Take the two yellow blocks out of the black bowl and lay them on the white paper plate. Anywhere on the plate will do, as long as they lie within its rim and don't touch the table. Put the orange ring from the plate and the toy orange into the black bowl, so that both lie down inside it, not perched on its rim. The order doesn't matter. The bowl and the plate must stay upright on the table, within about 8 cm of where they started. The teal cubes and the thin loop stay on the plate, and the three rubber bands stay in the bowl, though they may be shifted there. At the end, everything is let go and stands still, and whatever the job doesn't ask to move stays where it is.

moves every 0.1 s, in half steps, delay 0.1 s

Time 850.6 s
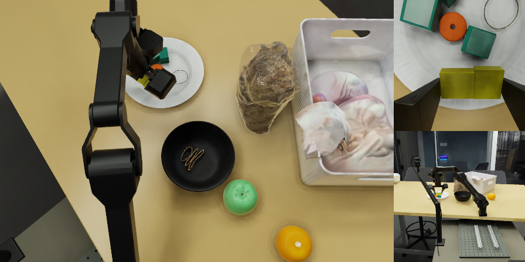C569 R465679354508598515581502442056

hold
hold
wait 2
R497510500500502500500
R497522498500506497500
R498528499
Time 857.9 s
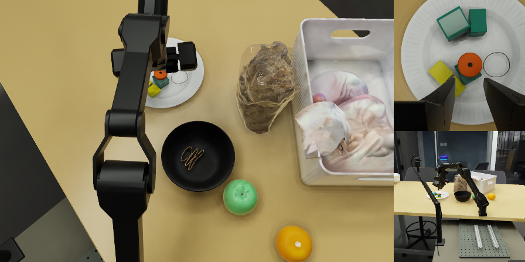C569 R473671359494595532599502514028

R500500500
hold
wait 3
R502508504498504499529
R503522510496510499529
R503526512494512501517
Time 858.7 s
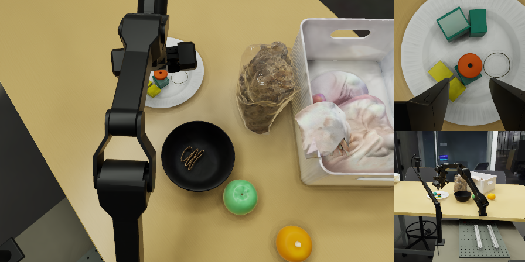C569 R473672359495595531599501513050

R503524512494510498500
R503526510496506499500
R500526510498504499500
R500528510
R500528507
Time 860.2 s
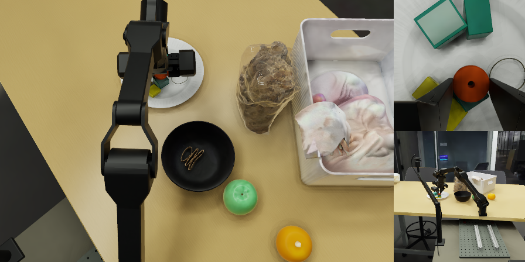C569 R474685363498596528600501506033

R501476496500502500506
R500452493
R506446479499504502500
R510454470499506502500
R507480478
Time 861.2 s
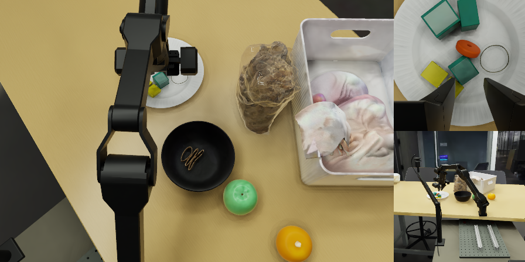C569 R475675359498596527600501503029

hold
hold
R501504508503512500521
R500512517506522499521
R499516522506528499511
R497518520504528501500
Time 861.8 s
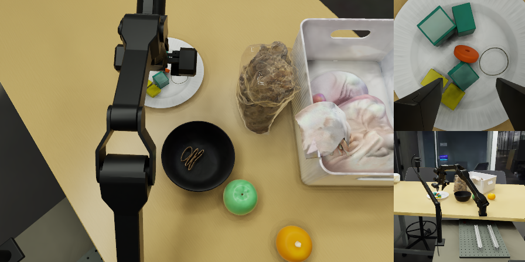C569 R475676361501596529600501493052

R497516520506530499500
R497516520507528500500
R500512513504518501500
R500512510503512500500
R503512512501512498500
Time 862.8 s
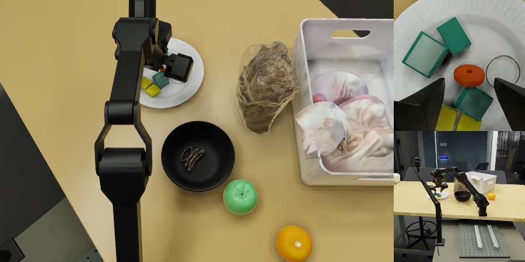C569 R474683366510594533594501466050

R500510503
R500512503
R499512504
R500510503
R500506503
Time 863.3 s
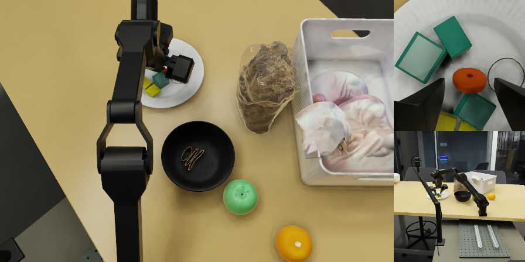C569 R475686367511594533594501466050

R500508503
R500508503
R500508503
R500508503
R499508504
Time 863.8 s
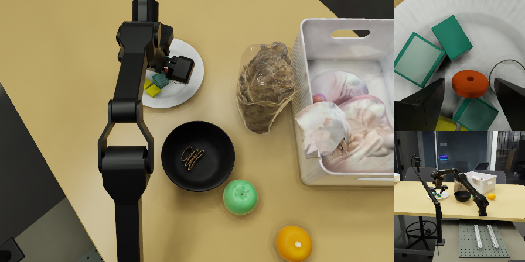C569 R475687368511594533594501466050

R499506504
R499506502
R499506502
R499506502500502500476
R500504500500502500476
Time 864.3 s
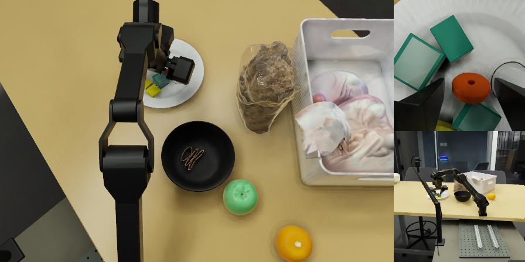C569 R475689368511594533594501466044

R500500500500500500488
R500500500500500500494
R500500500500500500494
R500502500500500500494
R500502500500500500504
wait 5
R501474496
R502448494503500500500
R506444482504504501500
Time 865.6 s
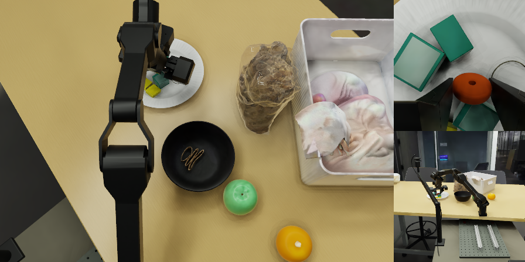C569 R475687368511594533594501466033

R507452470503506500500
R505478476
R503492492
hold
hold
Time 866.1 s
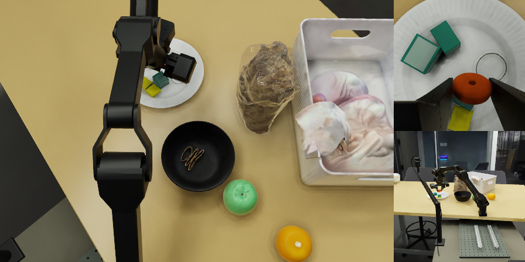C569 R476678364512593534593502463033

hold
R506498495500502500500
R526490479499508502500
R550482457499516502500
R572474434499526502500
R581472413496530502500
R585470394496534502500
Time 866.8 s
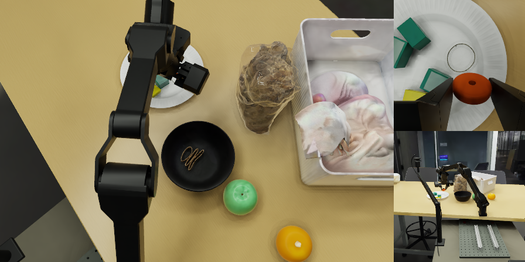C569 R486675354515594531588502452033

R583476380496536502500
R575482371496538502500
R562490372496536502500
R547496378496534502500
R534500395498528503500
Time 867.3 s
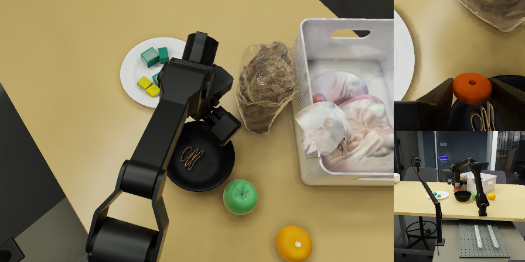C569 R505669323522595522568501427033

R522504419499522502500
R510504450500512500500
R505502481
hold
hold
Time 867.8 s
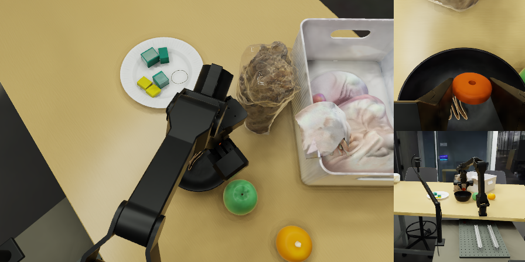C569 R508669309524595518558501419033

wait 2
R500510500
R500522500
R500528500
R500530500
R500530500
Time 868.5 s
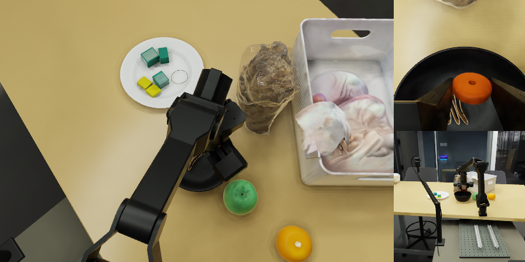C569 R508673309524595519558502419033

R500530500
R500528500
R500530500
R500530500
R500530500
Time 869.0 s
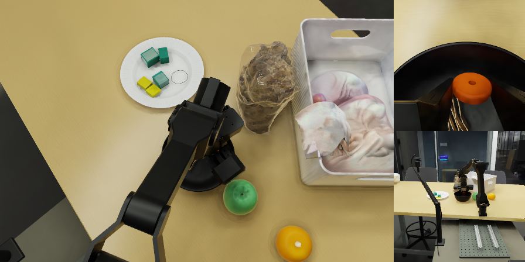C569 R508680309524595519558502419033

R500526500
R500524500
R497516500
R500510500
R500506500499500502514
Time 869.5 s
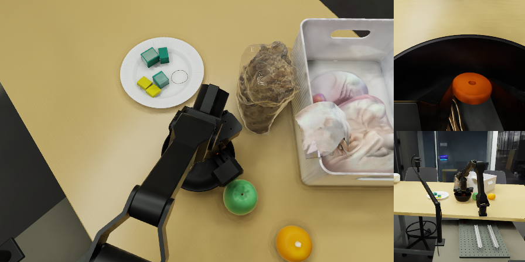C569 R508686309524595519558501419033

R500502500499500502512
R500500500500500500508
hold
hold
hold
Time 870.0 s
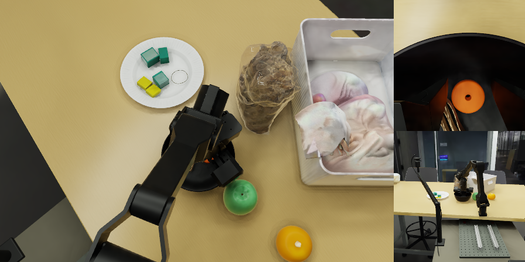C569 R508686309523595518558501419043

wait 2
R500478500
R500452500
R504432478499504502500
R507424455498506506500
R509434432494510511500
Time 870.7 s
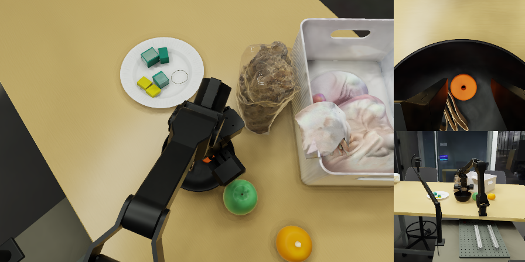C569 R509677306523596517557501418043

R508442423494512511500
R507448418493512512540
R508446416493512512540
R508456433496510509528
R506468452495506506507
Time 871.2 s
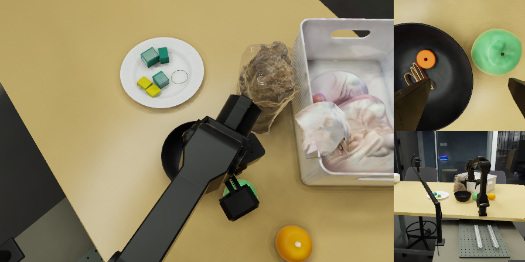C569 R511662287514598510548502412083

R501486478
R500494493
hold
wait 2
R508502499
R537508491499504502500
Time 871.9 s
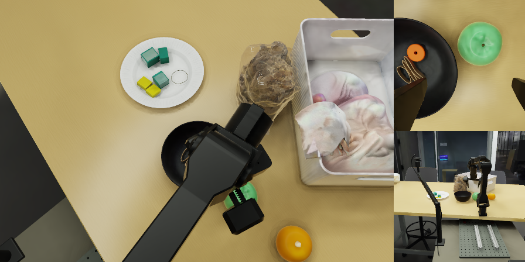C569 R511659282513599508546501411086

R573518477495508504500
R600526458492510507500
R618532441491510508500
R621538423493510510500
R611542411494510511500
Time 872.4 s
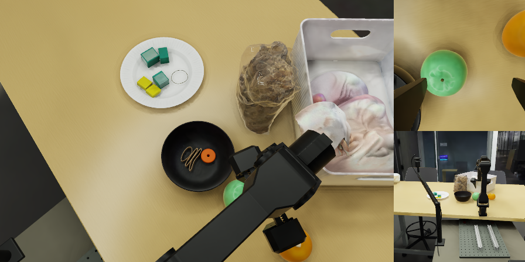C569 R532665273507600502540499408086

R595540409497510510500
R572534422498508509500
R543522450501504506500
R517510480
R502504497
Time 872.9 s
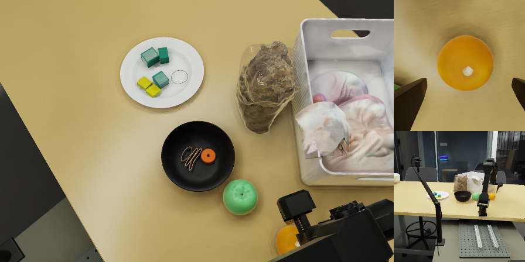C569 R550673255500600500534500406086

hold
hold
hold
R500512500
R502520504
R501528506
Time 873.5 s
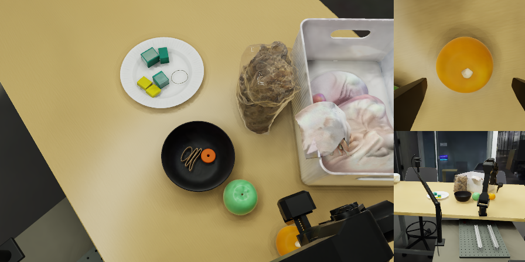C569 R551674255500600501534501406086

R499528504500498500500
R500528503
R500528503
R499530502
R500528500
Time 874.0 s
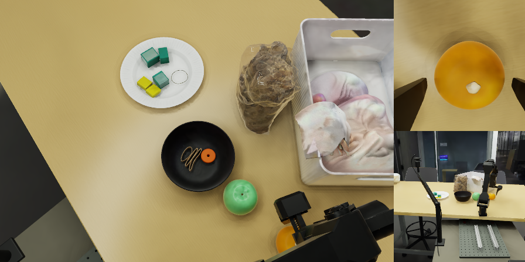C569 R551681256500600501535501406086

R498526499
R500520500
R500514500
R500512500
R500506500500500500479
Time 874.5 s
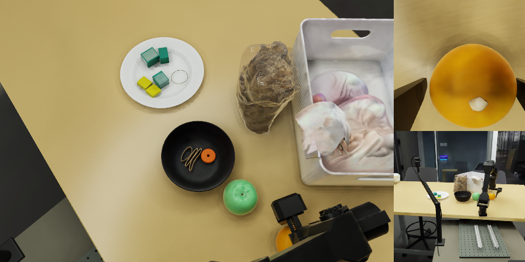C569 R551686256500600501535501406086

R498502499499500502479
R500500500500500500492
R500500500500500500495
R499500502500500500495
R498500499500500500495
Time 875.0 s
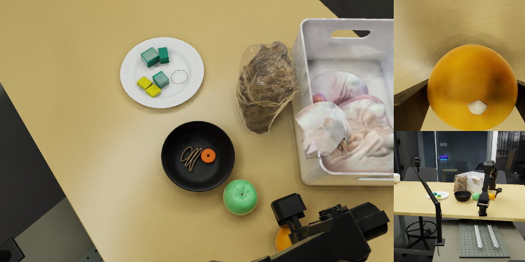C569 R551687256500600501535501406071

R495472504500498500505
R488444509500494500500
R463430532500482500500
R440430552500470500500
R426434562500464500500
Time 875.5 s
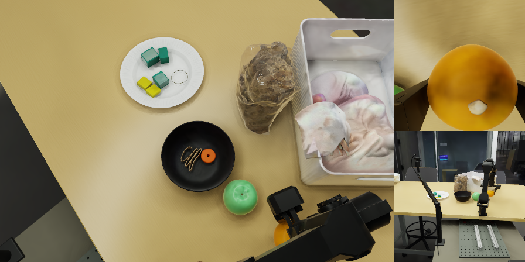C569 R546677260499600500542501409071

R426436562500464500500
R439448551500470500500
R453456542501478498500
R477478520501490498500
R494492505
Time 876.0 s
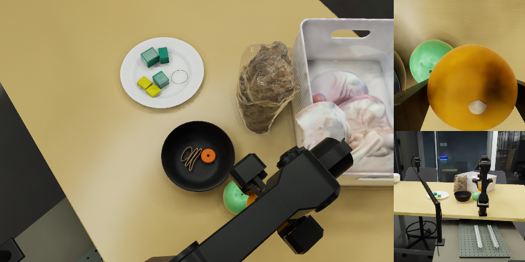C569 R531663273499600500564501423071

hold
hold
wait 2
R495500506500492500500
R481502525500472500500
R461504548500448500500
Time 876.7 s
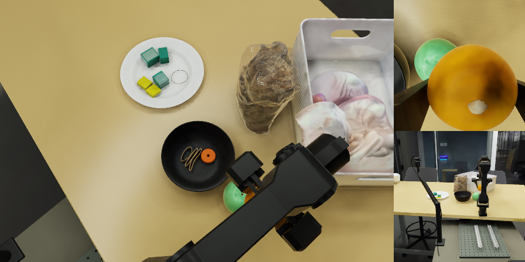C569 R530663274499600501567501426071

R443508565498426499500
R427510573498412499500
R417512573500406500500
R415512566500406500500
R420510555500416500500
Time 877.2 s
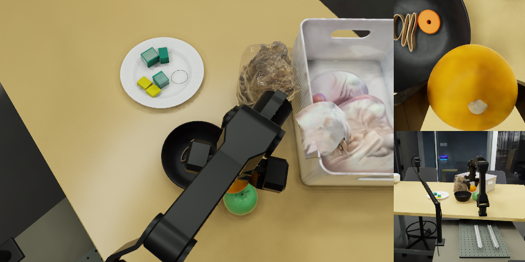C569 R514665291499600500599501486071

R431508541498434499500
R457504523498460499500
R484502508500484500500
hold
hold
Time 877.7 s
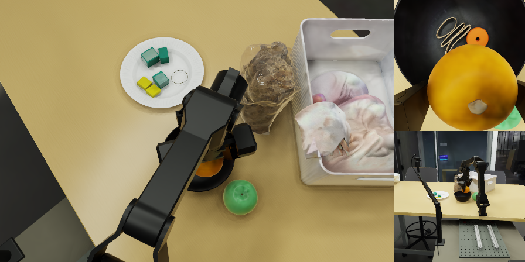C569 R503666298499600499597501526071

hold
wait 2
R499512502
R499524502
R499528502
R499530502
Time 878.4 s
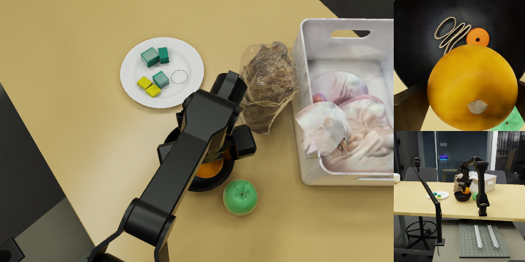C569 R503669298499600499597501526071

R499528502
R500530500
R500528500
R500530500
R500528500
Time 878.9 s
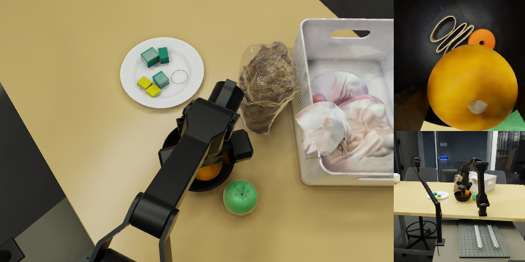C569 R503676298499600499597501526071

R500528500
R500526500
R500524500
R500518500
R500510500
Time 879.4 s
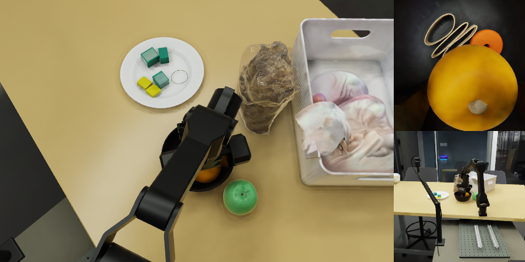C569 R503682298499600499597501526071

R500506500500500500515
R500502500500500500515
R498502499500500500510
hold
hold
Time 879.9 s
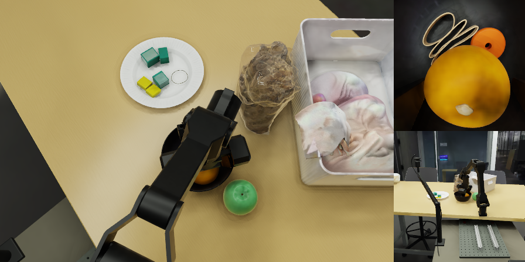C569 R503683298499600499597501526086

hold
hold
R500480500
R500460500
R500432497
R497418490
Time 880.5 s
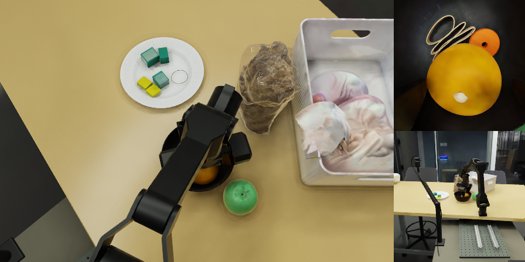C569 R503678298499600500597501526086

R492414484
R490416477
R491434478
R494452485
R498476493
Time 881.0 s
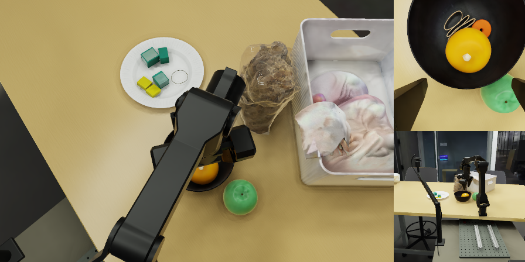C569 R501659294499600500597501526086

R498492499
hold
hold
hold
hold
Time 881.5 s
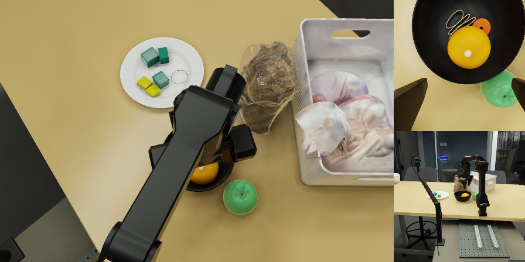C569 R501657294499600500597501526086

hold
hold
hold
hold
hold
